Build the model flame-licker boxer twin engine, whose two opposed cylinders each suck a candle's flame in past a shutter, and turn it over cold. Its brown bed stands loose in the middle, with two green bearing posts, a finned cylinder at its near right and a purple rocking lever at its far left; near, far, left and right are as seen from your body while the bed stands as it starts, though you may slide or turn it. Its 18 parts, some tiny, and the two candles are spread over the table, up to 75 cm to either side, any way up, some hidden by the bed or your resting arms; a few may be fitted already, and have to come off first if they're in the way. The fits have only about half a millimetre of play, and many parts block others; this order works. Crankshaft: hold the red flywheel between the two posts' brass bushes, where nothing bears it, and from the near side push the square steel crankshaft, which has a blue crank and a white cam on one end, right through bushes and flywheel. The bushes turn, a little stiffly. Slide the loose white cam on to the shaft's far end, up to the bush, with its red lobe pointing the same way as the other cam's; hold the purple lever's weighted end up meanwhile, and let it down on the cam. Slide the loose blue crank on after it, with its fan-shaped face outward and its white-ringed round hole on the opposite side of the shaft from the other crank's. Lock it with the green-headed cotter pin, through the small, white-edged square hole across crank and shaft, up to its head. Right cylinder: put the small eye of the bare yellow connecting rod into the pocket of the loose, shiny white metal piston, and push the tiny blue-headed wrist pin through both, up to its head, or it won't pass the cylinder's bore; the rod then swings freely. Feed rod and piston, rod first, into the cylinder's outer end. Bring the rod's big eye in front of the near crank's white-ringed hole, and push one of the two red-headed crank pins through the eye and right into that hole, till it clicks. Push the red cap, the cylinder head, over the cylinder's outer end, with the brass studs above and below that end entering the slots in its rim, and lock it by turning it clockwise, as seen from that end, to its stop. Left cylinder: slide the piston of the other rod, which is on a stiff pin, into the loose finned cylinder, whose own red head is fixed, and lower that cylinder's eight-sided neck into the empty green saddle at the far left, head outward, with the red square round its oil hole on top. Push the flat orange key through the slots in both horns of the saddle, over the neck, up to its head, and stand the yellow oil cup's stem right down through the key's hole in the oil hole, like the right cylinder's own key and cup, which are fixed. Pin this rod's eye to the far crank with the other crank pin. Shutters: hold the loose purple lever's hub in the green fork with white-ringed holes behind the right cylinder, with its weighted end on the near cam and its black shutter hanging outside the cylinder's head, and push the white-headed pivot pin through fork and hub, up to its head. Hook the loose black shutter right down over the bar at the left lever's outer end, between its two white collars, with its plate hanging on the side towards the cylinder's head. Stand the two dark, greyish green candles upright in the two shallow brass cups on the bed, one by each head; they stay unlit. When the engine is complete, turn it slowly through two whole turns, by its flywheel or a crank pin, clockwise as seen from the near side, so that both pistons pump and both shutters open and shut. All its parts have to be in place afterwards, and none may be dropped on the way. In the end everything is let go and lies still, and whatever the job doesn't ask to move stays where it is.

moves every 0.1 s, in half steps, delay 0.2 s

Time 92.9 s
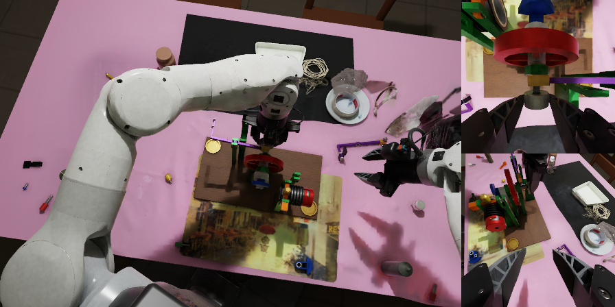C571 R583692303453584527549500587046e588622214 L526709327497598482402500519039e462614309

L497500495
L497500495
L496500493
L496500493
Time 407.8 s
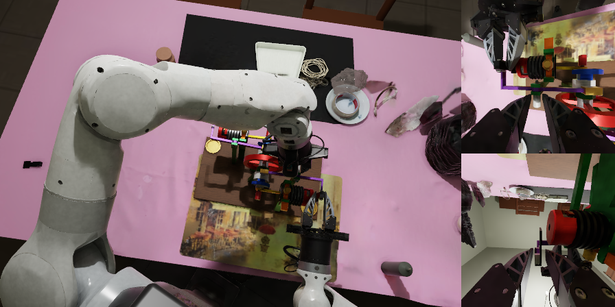C571 R556693287517493598402507518020e590646187 L543695304522595479405525518019e461595302

R502504487 L498490505
R501502488 L497490504
R501502488 L497490504
R501502493 L497494504
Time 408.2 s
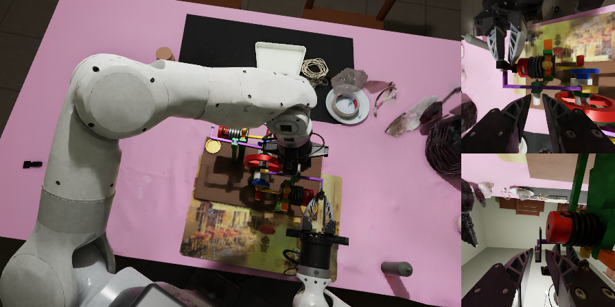C571 R556694285517493598402507518020e590646185 L543694304521595479405525518019e461594302

R501502493 L499496503
R500502491 L499494503
R502504490 L497492504
R502504490 L497492504
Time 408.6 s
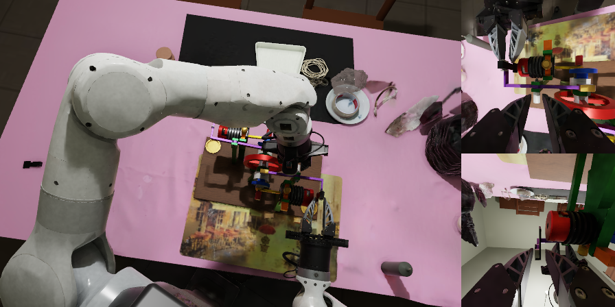C571 R556694284517493598402507518020e589645184 L542693304521595479405525518019e460593302

R500502491 L497492504
R500502491 L499492503
R502502490 L499492503
R502502490 L499492503
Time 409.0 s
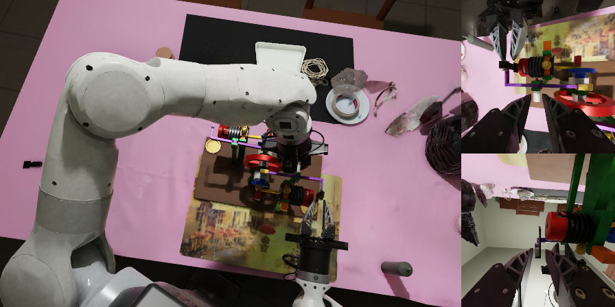C571 R555694282517493598402507518020e589645183 L542692305521595479405525518019e460593302

R502502490 L498492505
R500502491e497506486 L497492504
R502502495e497506486 L499494503
R502504495
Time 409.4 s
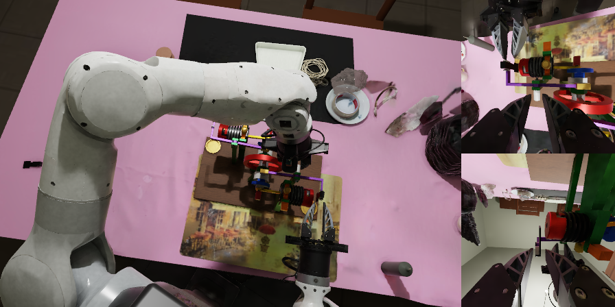C571 R555694281517493598402507518020e589645182 L542690305521595479405525518019e459592301

R501504497
hold
hold
hold
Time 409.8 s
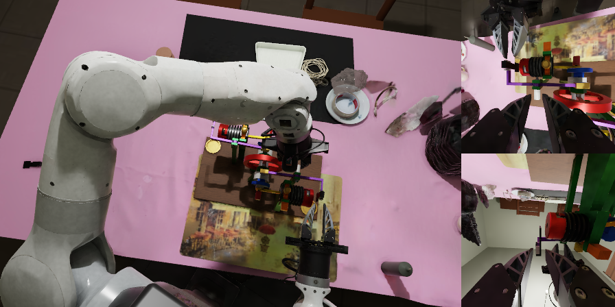C571 R555694280517493598402507518020e589646181 L542690305522595479405525518019e458592301

L485496524501494502500e491494500
L445482576501478506500e466480500
L393462633500460509500e436464498
L357442663500446509500e415456493
L347436652498444505500e408460488
L365444618497454499500e420470485
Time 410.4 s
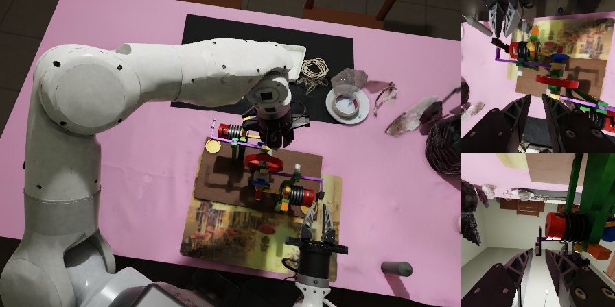C571 R555694280518493598402507518020e589646181 L523683326521596483402520494019e449587301

L409464572498470496500e446480488
L460484532500486500500e477492494
L490494507
hold
